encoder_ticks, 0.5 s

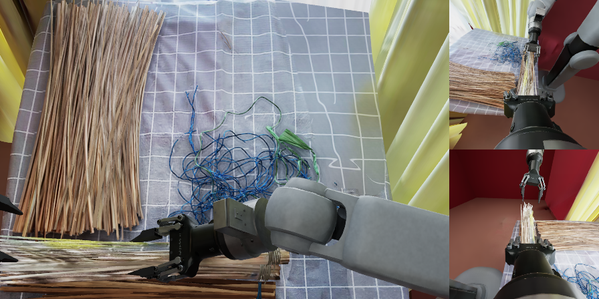R joints -14 64 -56 97 41 -23 -24, 341 208 111, -5 84 -54, 100 6 1, 48. L joints 108 0 -56 -91 -36 6 79, 350 374 180, -4 -58 -81, -98 -13 14, 76. Camera 98 59 995, 44 1 -90, 3 -100 0
1892,2780,1405,3155,2517,1788,1777,48,3275,2050,1409,1012,1633,2119,2951,76

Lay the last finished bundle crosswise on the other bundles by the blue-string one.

1868,2795,1378,3108,2491,1833,1772,10,3275,2050,1409,1012,1633,2119,2951,76
